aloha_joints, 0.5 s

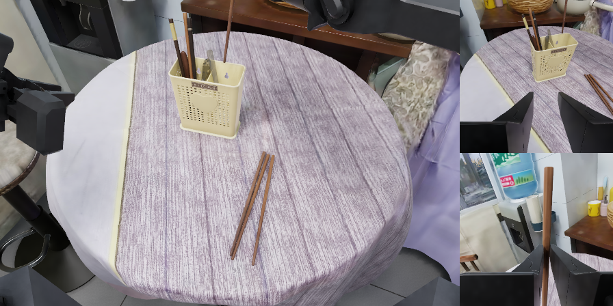R joints -18 112 105 0 9 14, 478 -3 348, 84 52 -13, 49 -84 -23, 5. L joints 29 44 53 -38 0 0, 234 239 267, 74 -45 -50, -52 -86 0, 24. Camera -95 2 550, 63 1 -77, 2 -100 1
[0.501, 0.772, 0.920, -0.670, 0.008, 0.006, 0.28, -0.320, 1.961, 1.824, 0.005, 0.153, 0.249, 0.05]

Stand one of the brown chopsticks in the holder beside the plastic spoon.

[0.501, 0.772, 0.920, -0.670, 0.008, 0.006, 0.28, -0.259, 1.995, 1.415, 0.452, 0.209, 0.260, 0.00]
